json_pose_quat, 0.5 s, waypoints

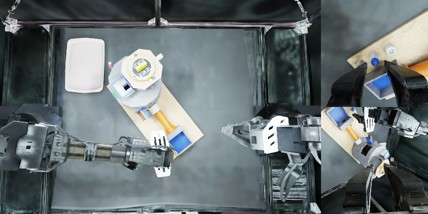R 3 -164 352, 1 68 -73, -18 72 67, 18. L -74 -16 44, 0 -1 -100, 99 14 0, 30. Camera 7 6 846, 10 -2 -99, 0 -100 2
{"right": {"position": [0.003, -0.164, 0.352], "rotation": [0.036, -0.082, 0.926, 0.367], "gripper": 0.018}, "left": {"position": [-0.074, -0.016, 0.044], "rotation": [0.002, 0.657, 0.754, -0.003], "gripper": 0.030}}

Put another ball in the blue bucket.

{"left": {"position": [-0.073, -0.016, 0.041], "rotation": [0.001, 0.657, 0.753, -0.001], "gripper": 0.026}}
